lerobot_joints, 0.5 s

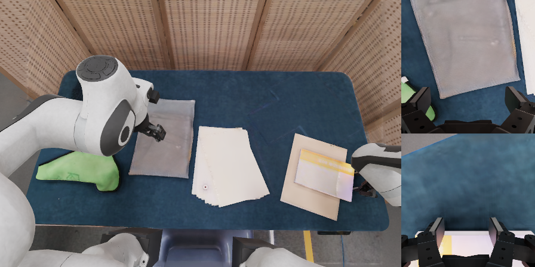R joints -39 19 -6 -141 5 161 10, 328 -598 26, 0 -1 -100, -97 25 0, 52. L joints -1 -25 -9 -154 -5 129 -38, 377 183 229, 0 0 -100, -23 -97 0, 85. Camera 154 -17 858, 36 4 -93, 9 -100 -1
{"right_j1.pos": -38.9, "right_j2.pos": 19.1, "right_j3.pos": -6.3, "right_j4.pos": -141.3, "right_j5.pos": 4.6, "right_j6.pos": 160.9, "right_j7.pos": 9.6, "right_grip.pos": 61, "left_j1.pos": -1.0, "left_j2.pos": -24.6, "left_j3.pos": -9.0, "left_j4.pos": -153.7, "left_j5.pos": -5.3, "left_j6.pos": 129.3, "left_j7.pos": -37.6, "left_grip.pos": 100}

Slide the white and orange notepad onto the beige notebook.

{"right_j1.pos": -36.9, "right_j2.pos": 18.7, "right_j3.pos": -5.8, "right_j4.pos": -143.0, "right_j5.pos": 5.2, "right_j6.pos": 161.9, "right_j7.pos": 12.0, "right_grip.pos": 61, "left_j1.pos": -1.0, "left_j2.pos": -24.6, "left_j3.pos": -9.0, "left_j4.pos": -153.7, "left_j5.pos": -5.3, "left_j6.pos": 129.3, "left_j7.pos": -37.6, "left_grip.pos": 100}
